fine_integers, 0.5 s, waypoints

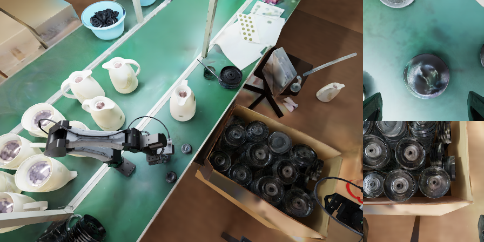R 270 -447 308, 47 -1 -88, 0 -100 2, 98. L 144 213 70, 21 -29 -93, -80 -60 0, 78. Camera -5 2 959, 36 22 -90, 53 -85 0
27015,-44689,30804,30329,76,7564,9820,14412,21269,7017,26291,-13038,4871,7753

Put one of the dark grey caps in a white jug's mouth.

27016,-44689,30806,30329,76,7566,9820,14786,20302,1724,26451,-12856,4774,7760
